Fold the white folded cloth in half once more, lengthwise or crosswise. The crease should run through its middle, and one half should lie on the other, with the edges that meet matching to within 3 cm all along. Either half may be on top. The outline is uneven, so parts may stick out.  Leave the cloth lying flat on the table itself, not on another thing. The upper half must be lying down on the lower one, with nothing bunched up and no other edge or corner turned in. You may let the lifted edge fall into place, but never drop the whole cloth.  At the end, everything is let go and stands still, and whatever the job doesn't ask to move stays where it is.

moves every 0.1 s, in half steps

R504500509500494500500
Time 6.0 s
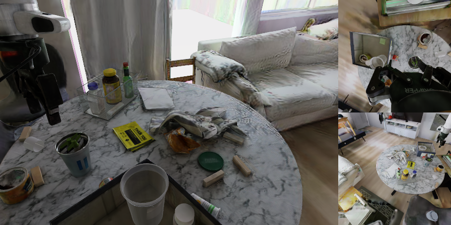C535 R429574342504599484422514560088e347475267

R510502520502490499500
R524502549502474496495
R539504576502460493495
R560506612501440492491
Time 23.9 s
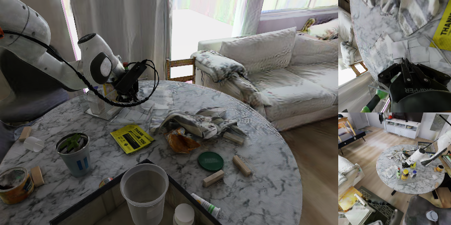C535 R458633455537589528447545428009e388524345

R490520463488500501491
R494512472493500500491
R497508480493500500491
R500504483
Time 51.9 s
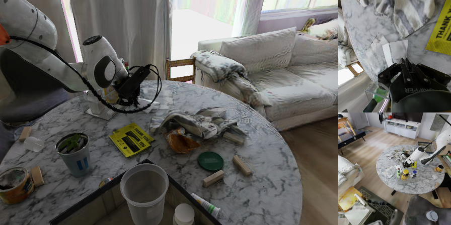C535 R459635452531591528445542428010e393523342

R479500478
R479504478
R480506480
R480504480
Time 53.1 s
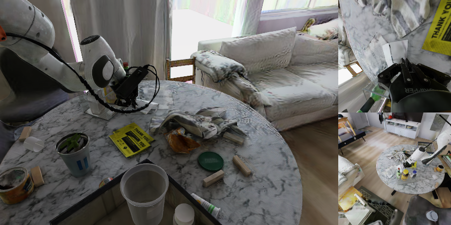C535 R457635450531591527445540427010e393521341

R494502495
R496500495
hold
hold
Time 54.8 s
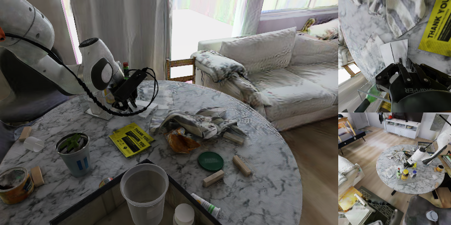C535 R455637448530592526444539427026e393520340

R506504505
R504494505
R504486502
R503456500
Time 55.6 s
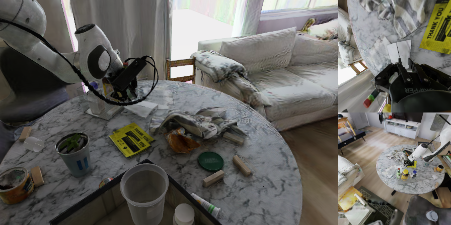C535 R456623449531591529444542428031e392513336

R488406474
R489436476494496502500
R490462480495496504500
R494486485495496504500
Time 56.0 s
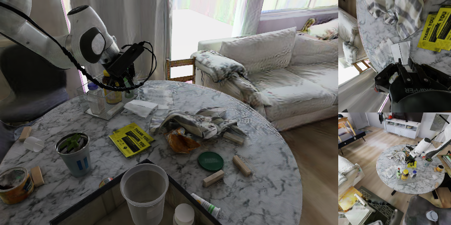C535 R455611446532591528445542428031e390505332

R494500489
R497506492
R496506495
R498504497
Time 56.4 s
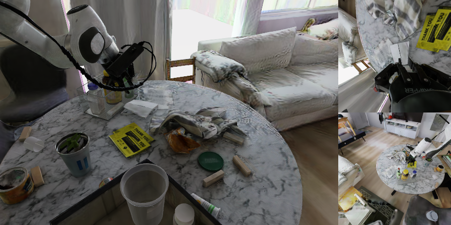C535 R454611445531591528444541428031e390505331

hold
hold
hold
hold
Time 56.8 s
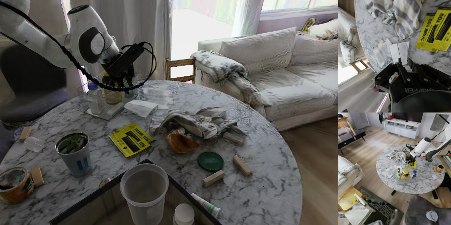C535 R454612445530591527445540427031e390505331

hold
hold
R501498504
R502500503
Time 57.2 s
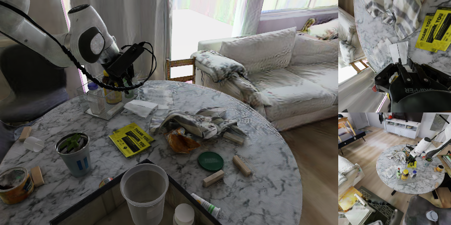C535 R454612445530592527445539426031e390504331

R502500503
R502500503
R502500503
R502500503
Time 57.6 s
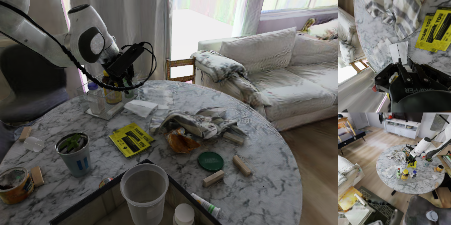C535 R454612445530592527445539426031e390504331

R502500503
R502500503
R502500503
R502500503
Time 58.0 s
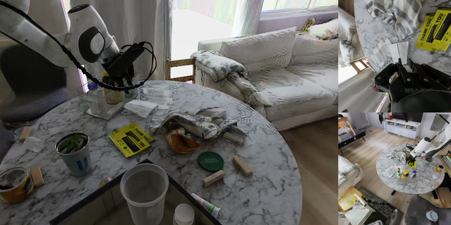C535 R454611445530592527445540426031e390504331

hold
hold
hold
hold
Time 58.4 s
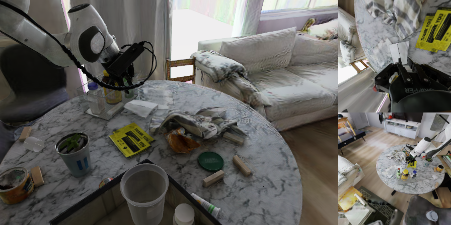C535 R454611445530592527445540427031e390504331

done
